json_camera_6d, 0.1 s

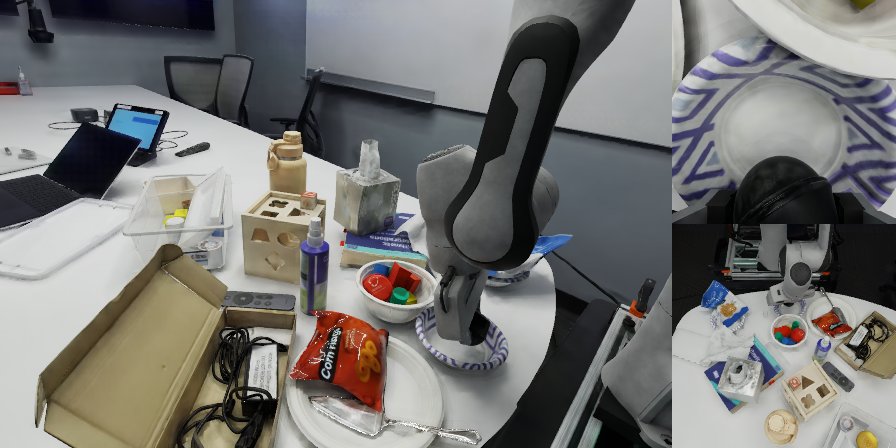R 219 163 603, 24 93 28, 50 -37 78, 53. Camera 459, 6 -89 -44
{"arm": {"position": [0.219, 0.163, 0.603], "rotation": [-0.830, 0.049, 0.555, 0.502, -0.367, 0.783], "gripper": 0.053}}

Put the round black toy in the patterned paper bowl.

{"arm": {"position": [0.220, 0.174, 0.609], "rotation": [-0.837, 0.035, 0.546, 0.500, -0.355, 0.790], "gripper": 0.046}}
